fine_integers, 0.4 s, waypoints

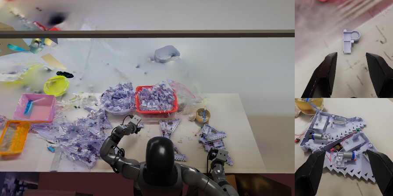R 164 -360 87, 85 -26 -46, -29 -96 1, 58. L 307 144 59, 47 -30 -83, -53 -85 1, 40. Camera -120 45 1102, 54 3 -84, 5 -100 -1
16384,-35972,8690,25285,-3735,15316,5793,30720,14410,5948,27456,-7789,8272,3980

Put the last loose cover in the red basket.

16365,-35968,8667,25285,-3728,15315,5938,32480,13831,1328,27636,-7421,8140,4030
